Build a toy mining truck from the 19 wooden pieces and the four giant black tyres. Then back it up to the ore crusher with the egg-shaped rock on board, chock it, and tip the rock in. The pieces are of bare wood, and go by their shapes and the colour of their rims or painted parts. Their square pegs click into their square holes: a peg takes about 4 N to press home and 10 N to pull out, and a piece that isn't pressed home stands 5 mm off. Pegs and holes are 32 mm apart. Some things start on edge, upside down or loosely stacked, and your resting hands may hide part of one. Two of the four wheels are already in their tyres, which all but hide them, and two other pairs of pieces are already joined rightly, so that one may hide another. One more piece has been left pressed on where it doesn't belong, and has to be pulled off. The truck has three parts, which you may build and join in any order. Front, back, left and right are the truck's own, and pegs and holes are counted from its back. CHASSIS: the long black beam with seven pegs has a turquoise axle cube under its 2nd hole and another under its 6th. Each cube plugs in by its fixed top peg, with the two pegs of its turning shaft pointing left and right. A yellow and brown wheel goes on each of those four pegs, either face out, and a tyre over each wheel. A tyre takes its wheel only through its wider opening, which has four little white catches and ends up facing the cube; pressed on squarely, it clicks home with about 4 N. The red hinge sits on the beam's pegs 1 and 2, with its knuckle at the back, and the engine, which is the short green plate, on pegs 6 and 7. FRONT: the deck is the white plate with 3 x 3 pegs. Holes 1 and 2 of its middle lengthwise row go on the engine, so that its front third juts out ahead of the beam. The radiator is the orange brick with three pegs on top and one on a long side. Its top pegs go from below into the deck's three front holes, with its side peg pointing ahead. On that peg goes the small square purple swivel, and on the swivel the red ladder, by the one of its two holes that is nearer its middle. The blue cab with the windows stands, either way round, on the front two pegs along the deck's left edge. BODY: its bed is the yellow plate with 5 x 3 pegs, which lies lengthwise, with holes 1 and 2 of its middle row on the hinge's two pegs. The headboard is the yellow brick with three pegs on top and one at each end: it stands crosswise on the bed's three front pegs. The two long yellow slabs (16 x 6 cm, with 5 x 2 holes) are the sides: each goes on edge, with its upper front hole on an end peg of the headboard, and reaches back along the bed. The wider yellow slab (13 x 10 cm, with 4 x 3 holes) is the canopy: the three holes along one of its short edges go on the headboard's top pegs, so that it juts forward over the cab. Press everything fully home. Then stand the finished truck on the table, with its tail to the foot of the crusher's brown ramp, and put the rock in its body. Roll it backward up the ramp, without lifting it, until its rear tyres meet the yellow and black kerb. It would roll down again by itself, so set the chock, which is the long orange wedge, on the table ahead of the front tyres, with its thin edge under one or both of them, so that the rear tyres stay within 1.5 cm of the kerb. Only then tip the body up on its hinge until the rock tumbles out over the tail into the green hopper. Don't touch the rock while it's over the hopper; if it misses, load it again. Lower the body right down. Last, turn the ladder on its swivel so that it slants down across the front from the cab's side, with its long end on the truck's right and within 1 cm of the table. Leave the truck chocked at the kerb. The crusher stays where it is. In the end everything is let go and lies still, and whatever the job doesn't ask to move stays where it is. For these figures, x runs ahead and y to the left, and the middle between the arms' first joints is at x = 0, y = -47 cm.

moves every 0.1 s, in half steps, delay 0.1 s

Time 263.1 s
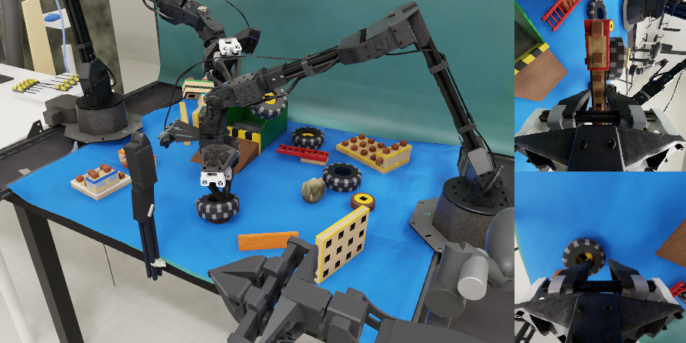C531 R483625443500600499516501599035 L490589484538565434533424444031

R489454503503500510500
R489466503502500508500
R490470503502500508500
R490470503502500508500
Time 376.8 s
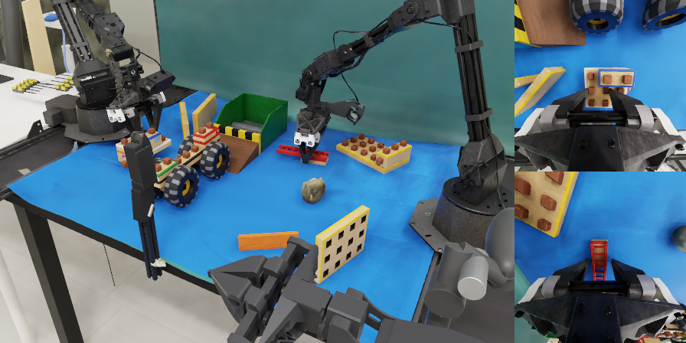C531 R534632494500600501466501406048 L434622500521597487447501415045

hold
hold
hold
R500500500500500500460
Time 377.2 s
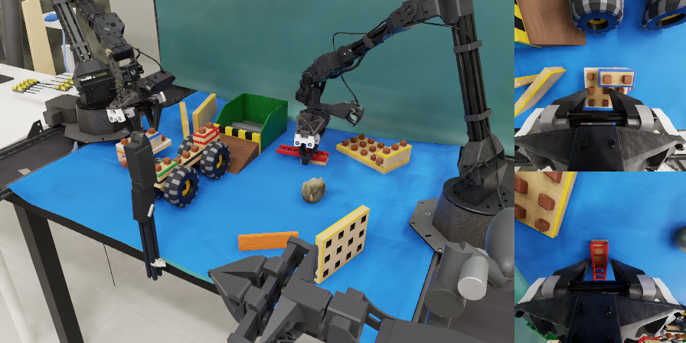C531 R534633494500600501466501406048 L434622500521597487447501415045

R500500500500500500460
R500500500500500500467
R500500500500500500470
R500500500500500500470
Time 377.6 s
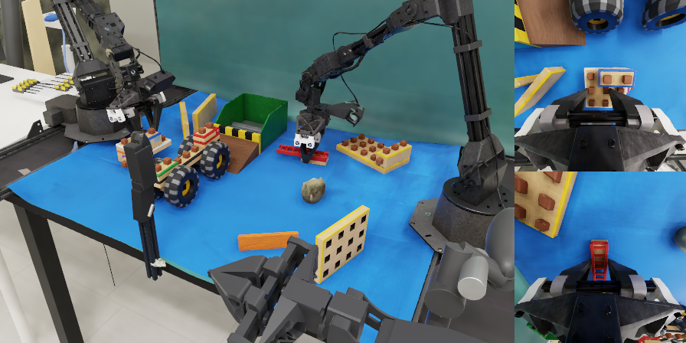C531 R534633494500600501466501406031 L434622500521597487447501415045

R500500500500500500470
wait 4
R500476500 L500472500
R500454500 L500444500
R493432490507488515490 L515412493492484507490
R479414485514478531490 L529392485483470513490
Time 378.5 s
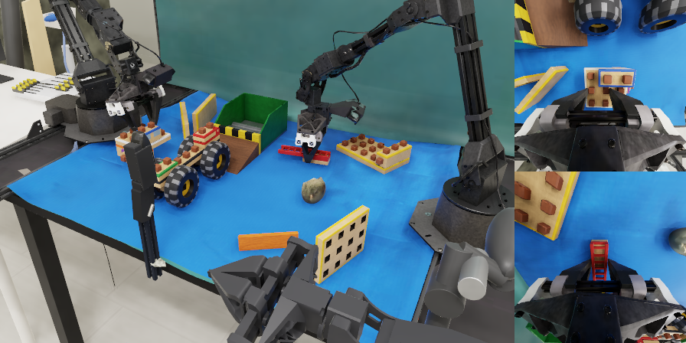C531 R534629492499600499468499405031 L434614499520597487449499414045

R476416476519470542490 L548394479473452521490
R476424470520468546490 L559406474466440525490
R476430470520468544490 L566422470462436528490
R478434469517470543490 L567432467462434528490
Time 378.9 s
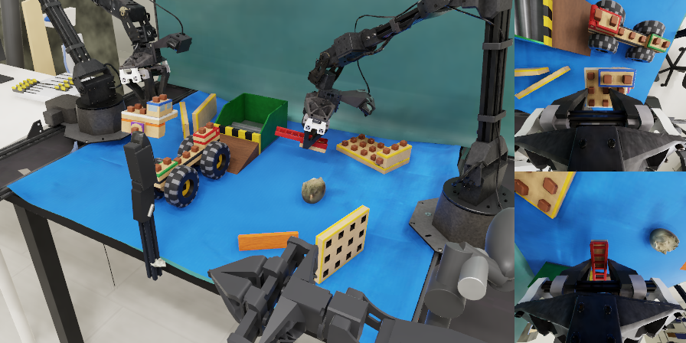C531 R530617487474596506489503401031 L444597495513596475482477404045

R479438471516474541490 L567442465462434528490
R480442475516476539490 L567446465460436527490
R480444475513478538490 L569450467460436527490
R482446476513478536490 L569454467460436527490
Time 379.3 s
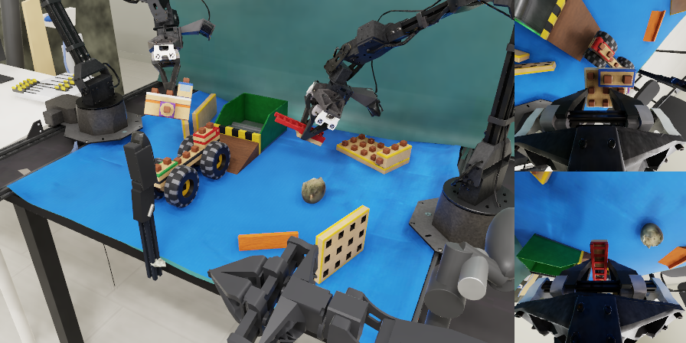C531 R527607480449586506508512401031 L457587488511589456532455417045

R482446474513476536490 L569458467460436527490
R480446475513476536490 L569462467459436525490
R480446475513476538490 L569468467461434524490
R481444472512476538490 L572472468461434524490
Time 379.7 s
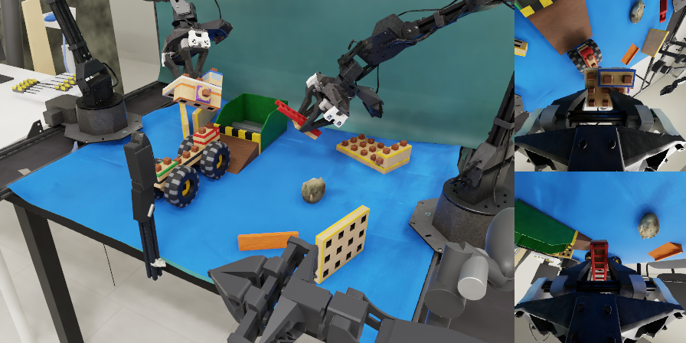C531 R524601476434575503520521404031 L467583482516581444566449445045

R481440470512474540490 L571478466461436524490
R479436466513470544490 L571484466459436525490
R479432465516468547490 L570500469459436525490
R476430461515466550490 L570514470461436522490
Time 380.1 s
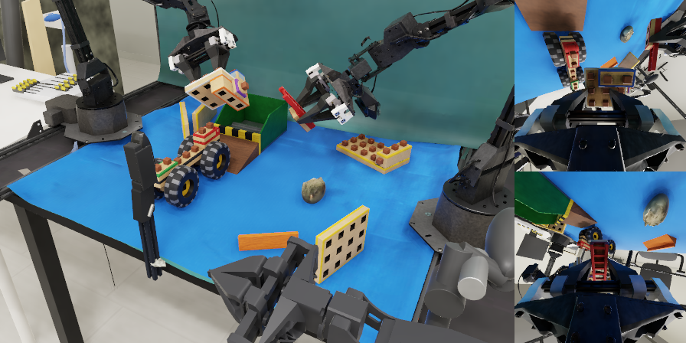C531 R521592469418556493531535412031 L480582476528571435588454489045

R481440470512474540490 L548528477472454517490
R485456477509480529490 L525542484483472511490
R491476490505490515490 L503528491491488505490
R496486499502496508490 L496512495
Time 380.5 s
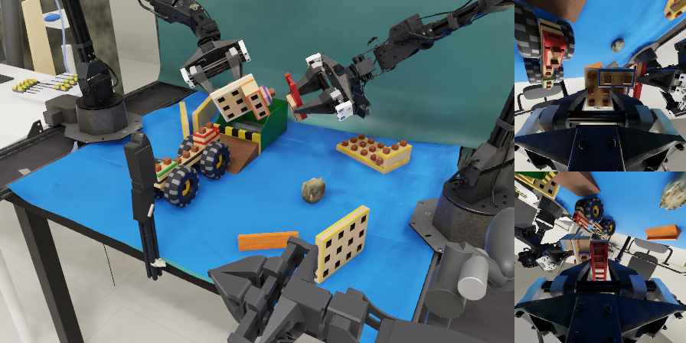C531 R519584465410541484536546419031 L488587474538565434591462516045

R497492503 L493500496
R497494505 L491500497
R497494505 L491500497
R497494505 L491500497
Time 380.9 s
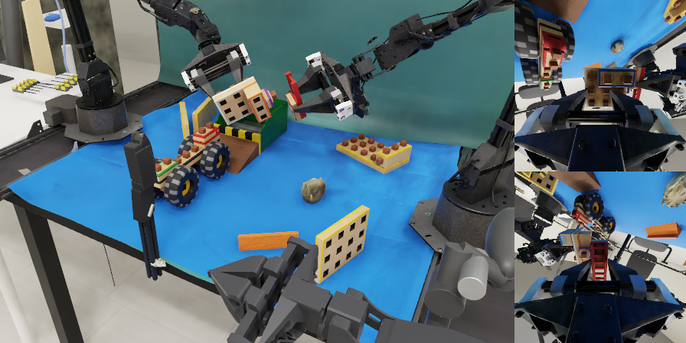C531 R519584464410541484536546419031 L488588474539564434591462516045

R497496505 L493498498
R499498504 L495496497
R499498504 L498494499
R499496502 L498494499
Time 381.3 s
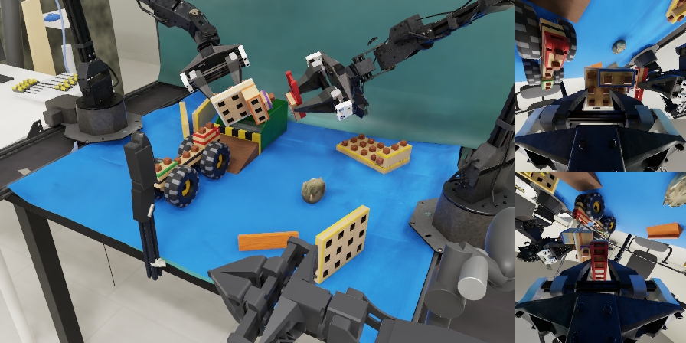C531 R519584465410540484535546419031 L487588474538564434591462516045

R499496502 L498496499
R499496502
hold
hold
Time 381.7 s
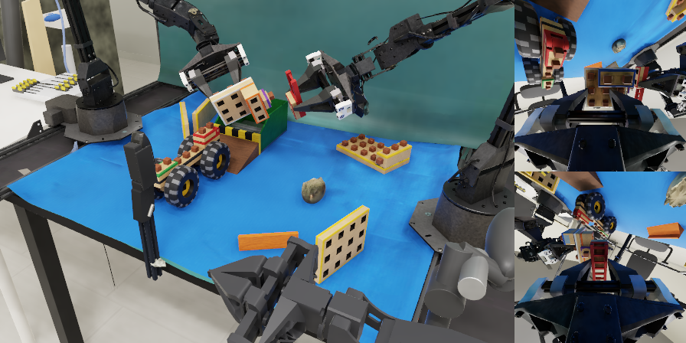C531 R518583465410540484535547419031 L487588473539564434591462516045

hold
R490496509
R480490518
R483492513
R483494511498498501490
R483494511
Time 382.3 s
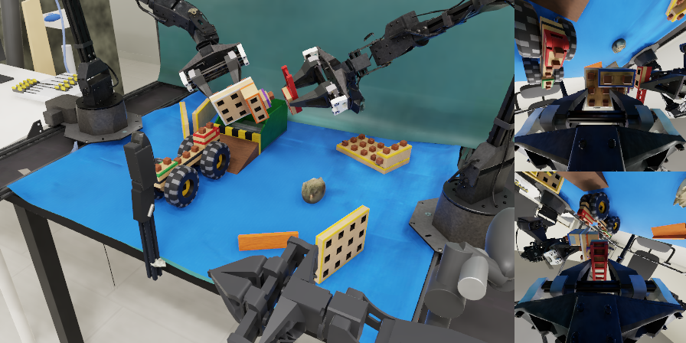C531 R516582469409539484534547419031 L487588473539564434591462516045

R482492510
R483494507
R485494505
R485494505498498499490
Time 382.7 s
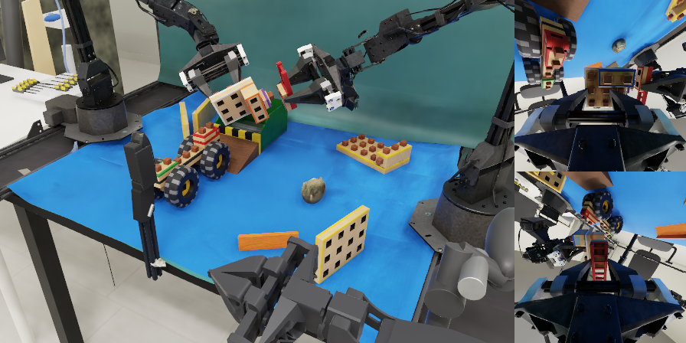C531 R513581471409539484535546418031 L487588474539564434591462516045

R488496502
R491498497
R491502492
R491500492
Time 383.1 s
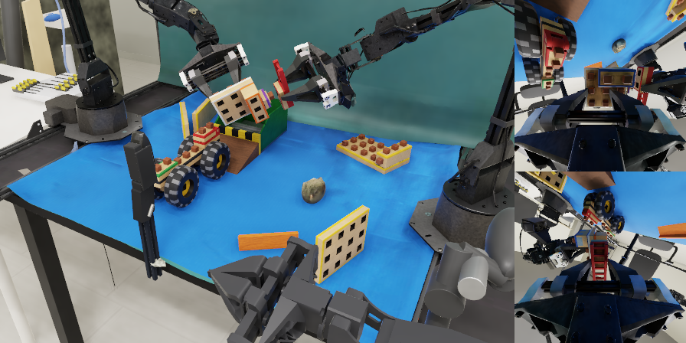C531 R512581472410539483535545418031 L487588474539564434591462516045

R492500494
R492500494
R494500495
R494500493
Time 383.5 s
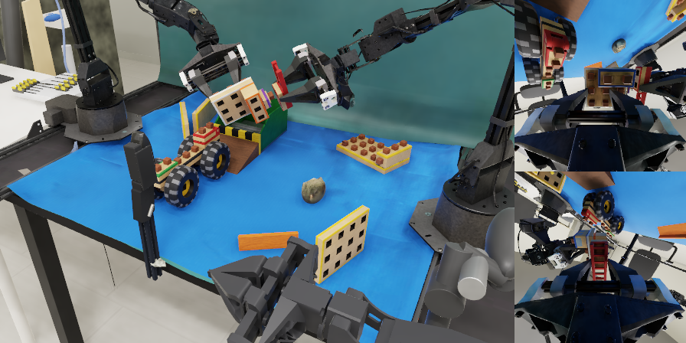C531 R512581472410539483535545418031 L487588474539564434591462516045

R496498495
R496498495
R496498495
R496498495
R496498495
R499498496
hold
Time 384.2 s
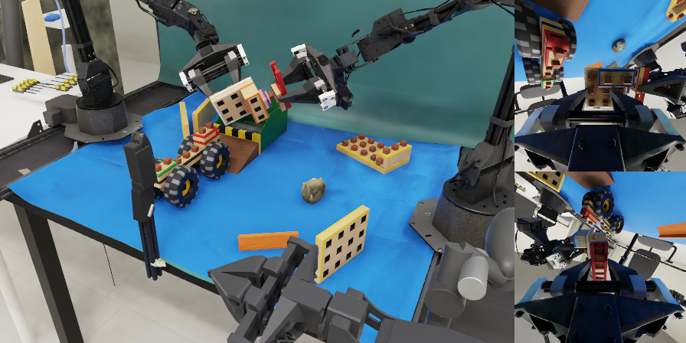C531 R511581471410539483536545418031 L487588474539564434591462516045

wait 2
R498498501
R498500499
R498500499
R496500499
hold
R498500499
